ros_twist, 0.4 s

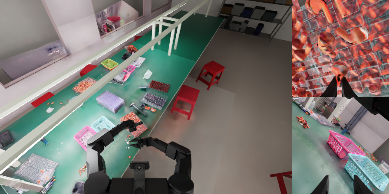R 380 102 97, -14 99 7, 78 6 62, 28. L 550 89 54, 30 -10 -95, -91 -32 -26, 6. Camera -76 -22 1215, 66 -1 -75, 1 -100 1

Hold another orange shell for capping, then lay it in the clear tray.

right_twist: {linear: {x: 0.000, y: 0.000, z: 0.000}, angular: {x: 0.00, y: 0.00, z: 0.00}}
right_gripper: {position: 0.028}
left_twist: {linear: {x: 0.000, y: -0.003, z: -0.002}, angular: {x: 0.00, y: 0.00, z: 0.00}}
left_gripper: {position: 0.000}
